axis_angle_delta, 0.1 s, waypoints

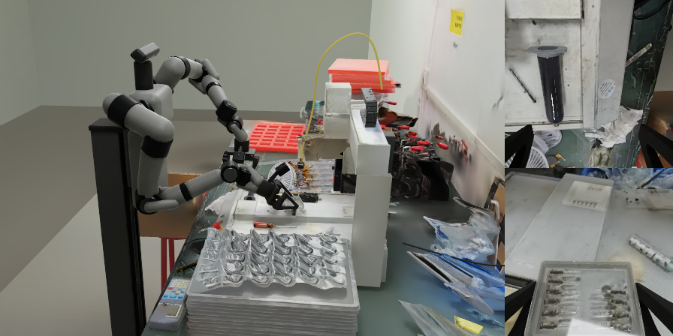R 491 -31 222, 85 20 -48, 24 -97 2, 81. L 285 174 243, -5 -1 -100, -100 0 5, 89. Camera 532 -1752 972, -10 93 -34, 99 10 0

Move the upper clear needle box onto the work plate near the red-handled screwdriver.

right position: -3.0 0.0 0.0; rotation: 0.64 -0.01 -0.77 1.2; gripper: 4.0
left position: 0.0 -0.2 0.1; gripper: 8.9
